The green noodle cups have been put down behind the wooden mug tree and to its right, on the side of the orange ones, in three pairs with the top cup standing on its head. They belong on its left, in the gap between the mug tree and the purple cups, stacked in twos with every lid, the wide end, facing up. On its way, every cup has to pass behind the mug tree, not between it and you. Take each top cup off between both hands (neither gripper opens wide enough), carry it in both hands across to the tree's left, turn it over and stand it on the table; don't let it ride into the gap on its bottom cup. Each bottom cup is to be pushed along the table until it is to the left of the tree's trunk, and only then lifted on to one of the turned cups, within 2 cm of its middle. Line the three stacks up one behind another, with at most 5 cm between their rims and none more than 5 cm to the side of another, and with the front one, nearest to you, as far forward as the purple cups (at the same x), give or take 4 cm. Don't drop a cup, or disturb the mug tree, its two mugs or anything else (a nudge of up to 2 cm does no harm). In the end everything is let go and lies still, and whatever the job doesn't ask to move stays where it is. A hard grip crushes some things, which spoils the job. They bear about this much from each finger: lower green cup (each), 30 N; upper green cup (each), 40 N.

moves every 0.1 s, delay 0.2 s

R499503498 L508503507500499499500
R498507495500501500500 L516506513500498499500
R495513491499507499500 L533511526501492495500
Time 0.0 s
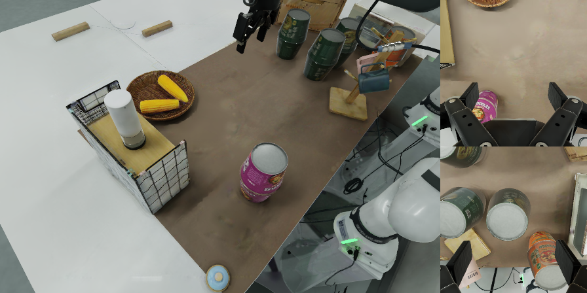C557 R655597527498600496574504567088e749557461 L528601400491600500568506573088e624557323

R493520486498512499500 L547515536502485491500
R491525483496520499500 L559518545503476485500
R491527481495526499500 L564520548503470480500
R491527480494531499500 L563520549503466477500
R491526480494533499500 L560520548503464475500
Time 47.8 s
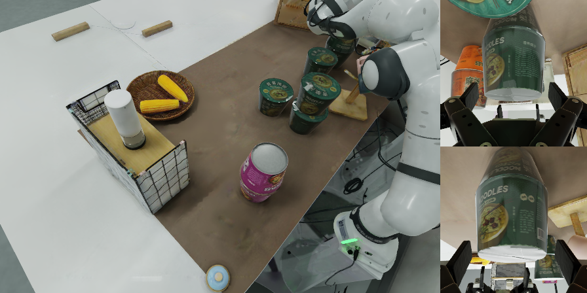C557 R672640523453579460563498422088e763553452 L645641506563569534451502587089e618581365

R481542491501500504500 L518539512503500500500
R476526490501500504500 L521522515504500500500
R476513493501500504500 L518508517504500500500
R478506495502500504500 L514500517504500500500
R482504498501501504500 L508498515504500500500
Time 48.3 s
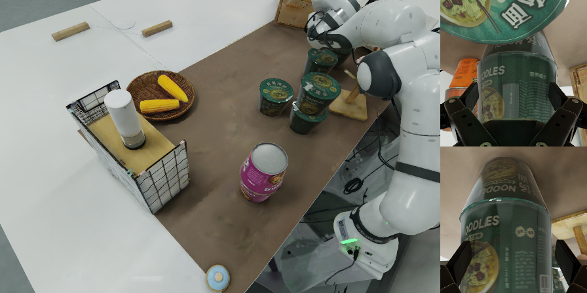C557 R668653519454579460564498423088e761553454 L652655508563570534451502587089e619585368

R486503499500501504500 L505498513503500499500
R487499498500501504500 L504493512503499499500
R487494499500501504500 L504489511503499499500
R488486499500501504500 L504481510
R488479498500501504500 L504475509
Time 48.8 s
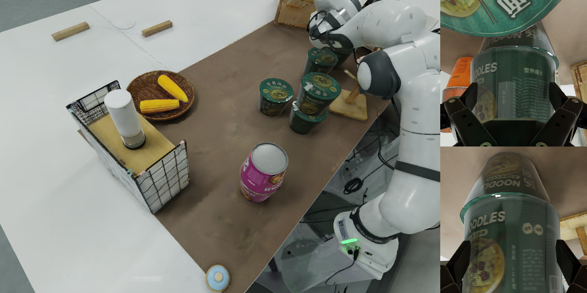C557 R667653519454580461564499423088e761553454 L653654509563570535451501587089e620585369

R489477496499501503500 L505474507
R491477494498501503500 L506476505
R493482493498500502500 L507482504
R494488493498500502500 L507488503
R495493493 L507493503
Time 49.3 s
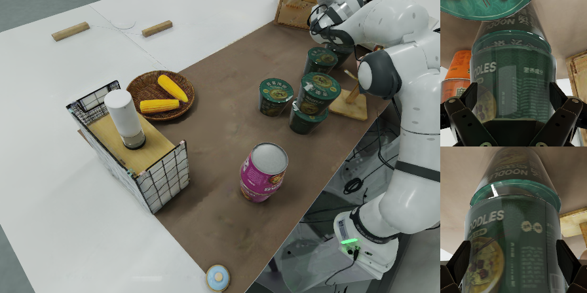C557 R665648520452580463563501422088e761553453 L652648511563569536451499587089e620585369

R495495492498499502500 L508495503
R495496492498499502500 L508496503
R495496492498499502500 L507496503
R495496493 L507496503
R495496493 L506496503
R494496493 L506496503
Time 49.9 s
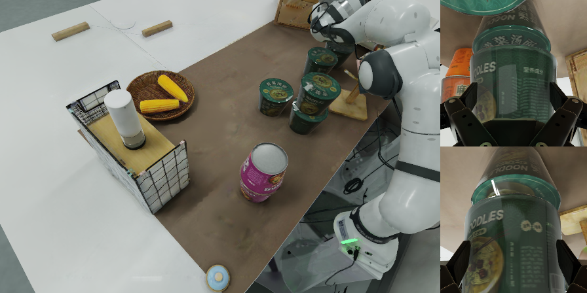C557 R665647520452580463563501422088e762553452 L652647511563569536451500587089e620585368

R494496493 L506496503
R494496493 L505496503
R494496493 L505497503
R494497493 L505497503
R494497493 L505497503
R494497493 L505497503
R494497493 L505497503
R494497493 L505497503
R494497493 L505497503
R494497493 L505497503
R488487491 L500488501
R482478488 L494478499
R463468481 L475468491
R446463473 L458463484
R426463464 L438463474
R413465459498498501500 L425465469501499498500
R405472458498497502500 L418470467502497498500
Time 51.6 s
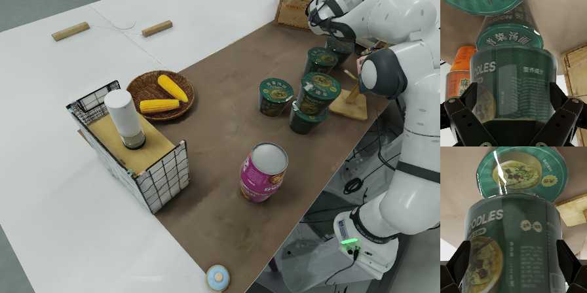C557 R655637516452579463563501422088e760553452 L642637507562570535451500587089e618581365

R401479459497495502500 L415474468504496497500
R400485461498494504500 L416478469508494497500
R400489462498492506500 L417479470511494497500
R400491462502491511500 L419480470518493499500
R400492461504490515500 L419479469523493500500
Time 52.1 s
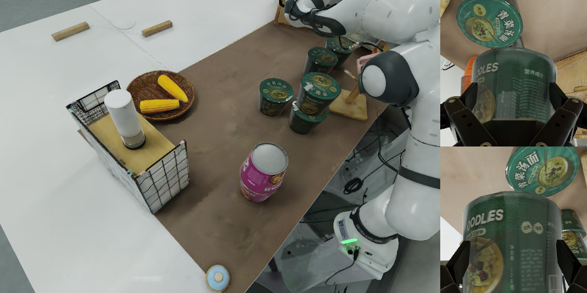C557 R623624502450577461565504424088e752555456 L609627492561570537448501585089e611575354

R400492460508489523500 L421478469531494503500
R401490459511487530500 L423478468537495507500
R409491461514485536500 L432480471542497511500
R418493464516484539500 L441482473544498513500
R431496469517484539500 L454484478543501515500
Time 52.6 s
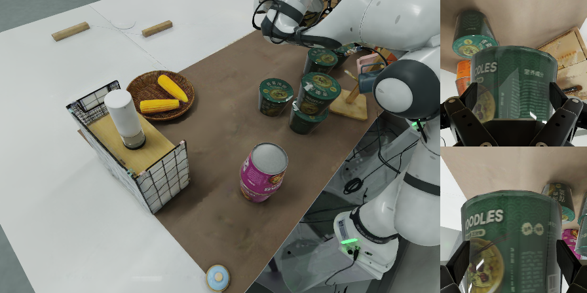C557 R589617488434565463568532434088e739560463 L577619479557555560445471579089e606569341

R440499474518484538500 L463485481542503516500
R449502480519485536500 L472486485540505517500
R454503484519485535500 L478486486539507517500
R457505488520485536500 L484485487539511519500
R458506491521485537500 L487486488539514520500
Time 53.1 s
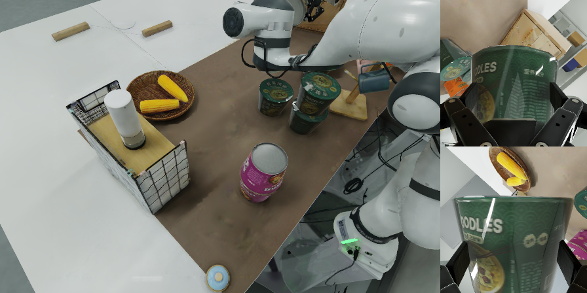C557 R571611476419540458557570457088e731565467 L559616471552534578457431559089e604566333

R460508492523484537500 L489490488539517522500
R462507492524483537500 L490493489540520524500
R465508493525482537500 L492498491539522526500
R467509492525482537500 L492502492538523528500
R471513493527482535500 L493509492535525530500
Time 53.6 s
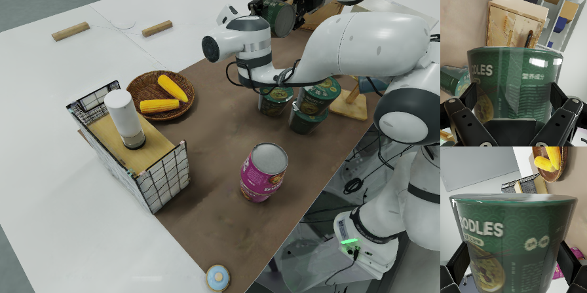C557 R560612468418519446527596492088e723574475 L550613463558517579489405529089e596570330

R473516492529482534500 L494514492533525532500
R474521492532483532500 L494521492531525533500
R475525492533484531500 L493527493530525534500
R476532493535486529500 L492534495528524536500
R477537493536487527500 L491540496527523537500
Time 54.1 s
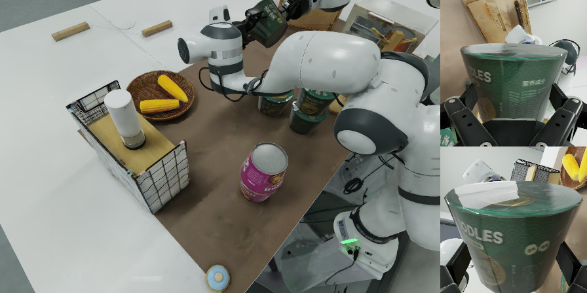C557 R555618463430510429482593532088e714588482 L545617456574517565534407486089e583583333

R478543493538489525500 L490546498525522538500
R479547492539490524500 L490550498524521539500
R480553491541491522500 L489556498523519540500
R480558491543493521500 L489560498523517541500
R479567492545495520500 L487568500522515542500
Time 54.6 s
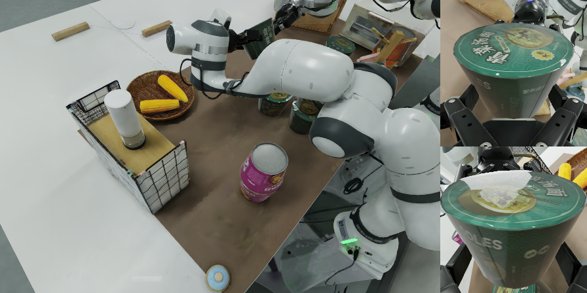C557 R551631460437524426454565560088e706596480 L541631451577537552562436455089e578591337

R480576491546497519500 L488576499521512543500
R484581490541497515500 L492581498517509538500
R488585487535497511500 L496582496514506533500
R493575487525497507500 L502568497509504523500e516480500
R496565489517497504500 L506555499506502515500e512488503
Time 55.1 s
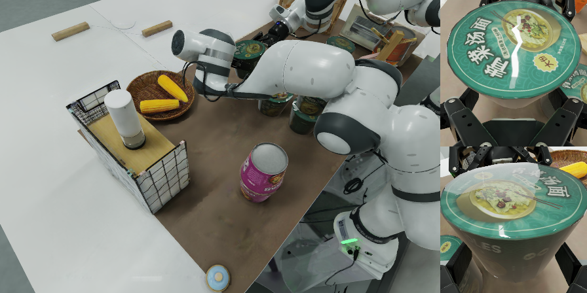C557 R544657459432546443442514580088e701601475 L533659449559562552573487433089e580589338

R498551491511498502500 L508539502504501509500
R498542495508498502500 L510526505504500505500
R498534496506498502500 L510516507504500502500
R498529497506498502500 L510511507505500501500
R497524497505499502500 L509506508505500500500
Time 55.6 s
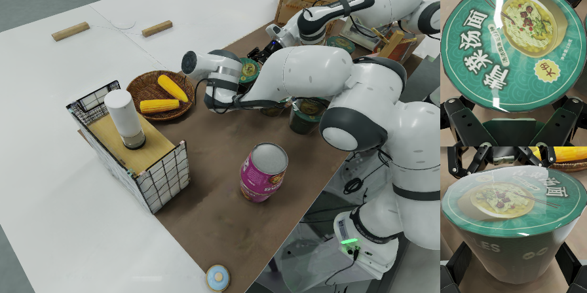C557 R544672457432551447441505580088e698606472 L532677447551568552573497431089e581587339

R497520497505499502500 L509503508505500500500
R496519497505499502500 L509502508505500499500
R496519497505499502500 L509502508505500499500
R496519497505499502500 L509502508505500499500
R497519497505499502500 L509502508505500499500
R497518497505499502500 L509502508504500499500
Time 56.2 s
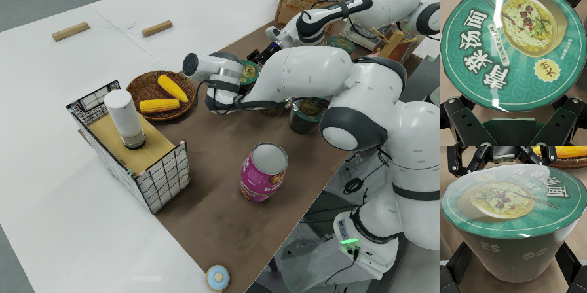C557 R544674457432551447441504580088e697607473 L532678447551569552573498431089e581587339

R497518497505499502500 L509501507504500499500
R497518497505499502500 L509501507503500499500
R497518497505499502500 L509501507503500499500
R497518497505499502500 L509501507503500499500
R497518497505499502500 L509501507503500499500
R497518497505499502500 L509501507503500499500
R497518497505499502500 L509501507503500499500
R497518497505499502500 L509501507503500499500
R497518497505499502500 L509501507503500499500
R504517502505499502500 L503501501503500499500
R510517507505499502500 L497500495503500499500
R522512515504500501500 L488495485503500499500
R534507524504500501500 L479490476503500499500
R549492532505503498500 L482474476502499501500
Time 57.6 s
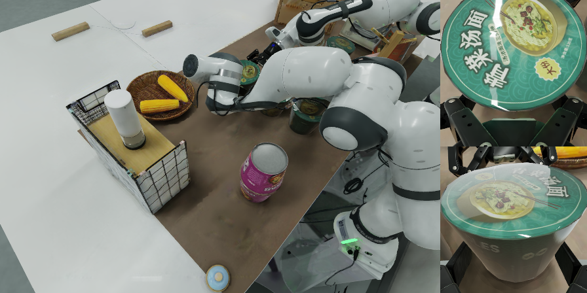C557 R544674458432550446440504580088e699605474 L532678447551568553573499431089e582587338

R561477540507506495500 L487460478500499502500
R577470544509511489500 L503453487497498505500
R591471546511515484500 L517451495494497507500
R603479547511517481500 L531459501491497508500
R611487550511518480500 L538470504489497508500
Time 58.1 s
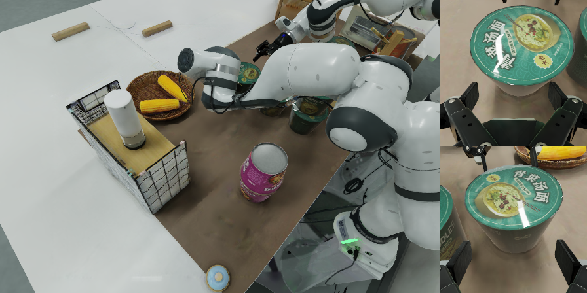C557 R558662466432553449443506582088e710590477 L528666445547570554574503433089e585583337

R615494554510518482500 L541482505489497509500
R616497556509517484500 L540489506490497508500
R616499554508515486500 L539496506491497507500
R616499551507513487500 L539499506491497507500
R614500549506511488500 L538504506492497507500
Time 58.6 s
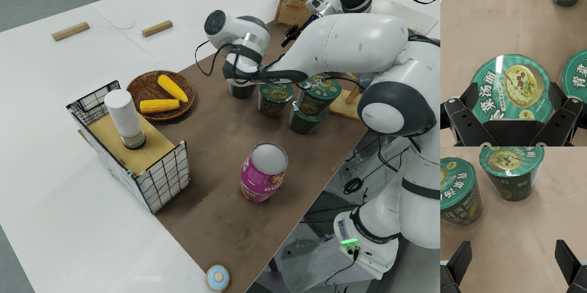C557 R590655481436568464459509591088e732566469 L544655454540578549575503434089e597573338

R612499547506511489500 L538506508492498506500
R610500545505510490500 L537512508493498506500
R608501543505509492500 L535516508494498505500
R606503542505508493500 L533524507494498505500
R604506542505507495500 L531530507495498504500
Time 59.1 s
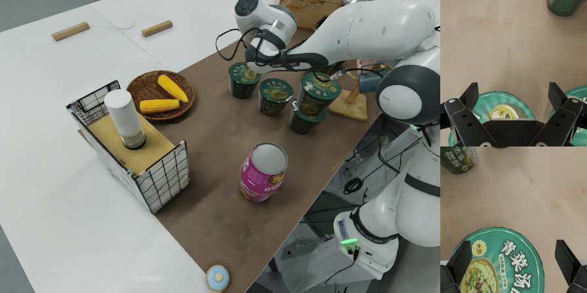C557 R625653496443577473470511595088e751555454 L560655463534583544575504434089e605569341

R602509541505505496500 L528538505495499504500
R601513541505503497500 L526544505496499503500
R592515537505502498500 L520548503497499503500
R583517533505500498500 L515551503497499502500
R566515526505499498500 L508545500497499501500
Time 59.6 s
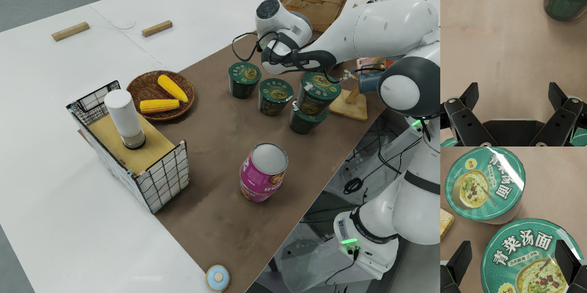C557 R659655511445580478478512597088e762553443 L573666469531585542575505434089e608570345

R551513520505499499500 L503537499
R533510513504498499500 L498524497
R522507509504498499500 L495514495
R515505507504498498500 L494508494
R513504506505498498500 L494506494
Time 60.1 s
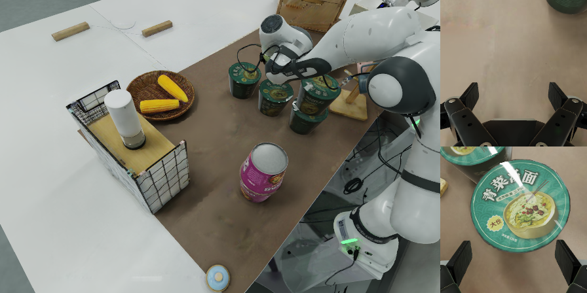C557 R673659516445580478479512597088e766552440 L577677471531586541575504434089e607573348

R513504507505498499500 L494506494
R512504507504498499500 L494506494
R511504507504499499500 L495505494
R508503506503500499500 L496504495
R505502504 L498503497
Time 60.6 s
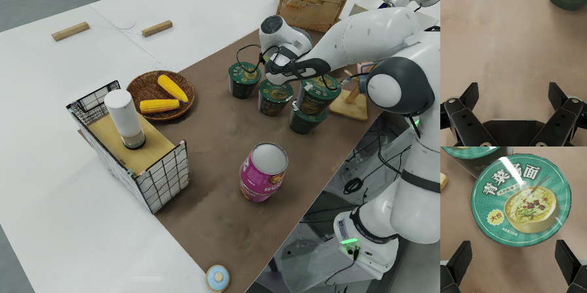C557 R675659517446581479478510597088e766552440 L576678470530586540575504434089e607573348

R501501503
R500501502
R499501502
hold
hold
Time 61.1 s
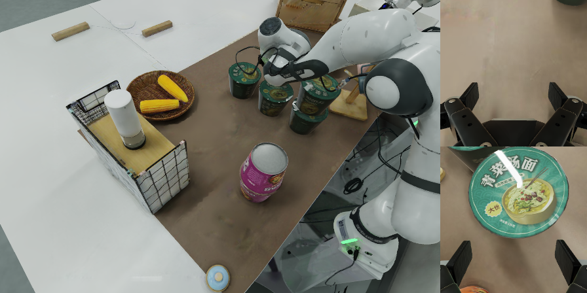C557 R677660518446582480478509597088e766552439 L575679469530587540575504434089e606573348

R498500499
R498500499
R498500499
R498500499
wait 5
R499510500
R498519500
R493534499
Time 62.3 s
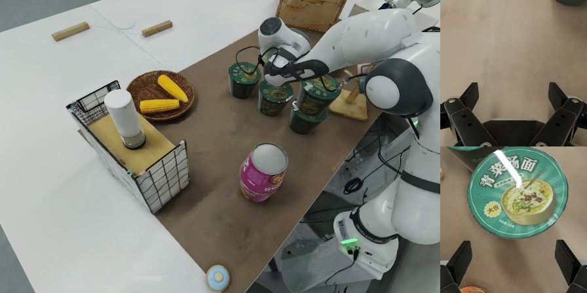C557 R677660518446582481478508597088e766552439 L576679469530587540575504434089e606573348

R487545499
R479546498
R473544497
R470531500
R468518504499499503500
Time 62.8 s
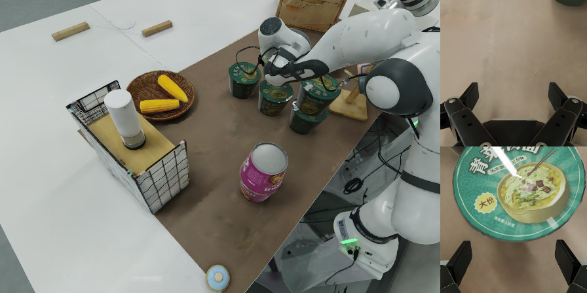C557 R675671517448583482479507597088e763553444 L576679469530587540575504434089e606573348

R466507511499500503500
R464501516499500504500
R463501519498500503500
R462501520498501503500
R460503522497501502500
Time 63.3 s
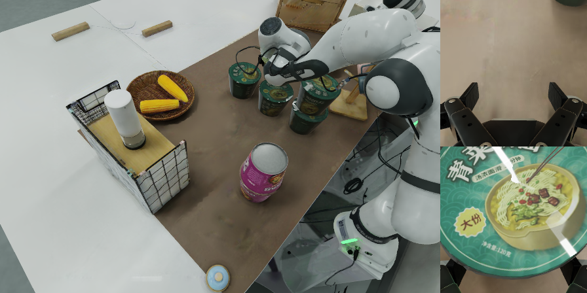C557 R667677517448583482477507597088e758554453 L576679469530587540575504434089e606573348

R458504523497501501500
R455505525
R452505527
R446506528
R441507529
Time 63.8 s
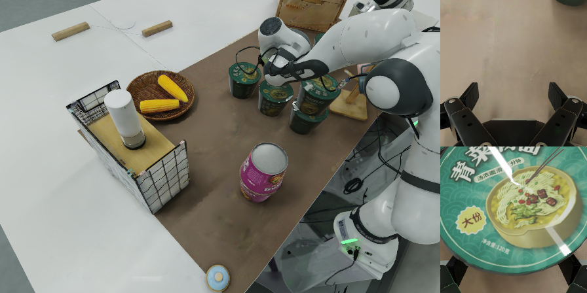C557 R654676523447583482477507597088e752556463 L576679469530587540575504435089e606573348

R435508525
R431508522
R430509510
R430509500
R437509493499492503500
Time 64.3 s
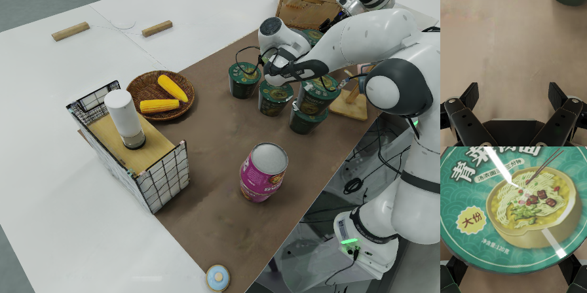C557 R636676529447583481476507597088e744562472 L576679469530587540575504435089e606573348

R444508489499483505500
R453508490499476506500
R461507491498471507500
R464507489497468508500
R466506486497467509500
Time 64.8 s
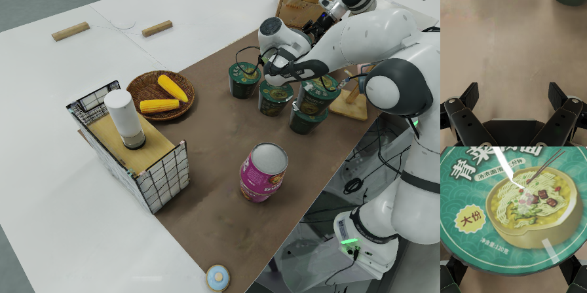C557 R614677522447581473459504591088e734570480 L576679469530587540575504435089e606573348

R465506481496466509500
R464506477495466509500
R462506470494466508500
R460506465494466508500
R459507459494469508500
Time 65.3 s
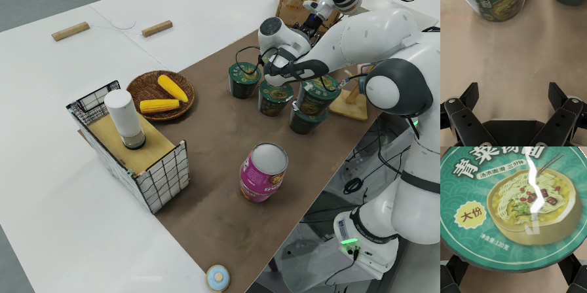C557 R602676512456575451426500567088e726580487 L576679469530587540575504434089e606573348

R458508454494472507500
R464508456495480505500
R470508460496486503500
R480507471497492502500
R488505480497495501500
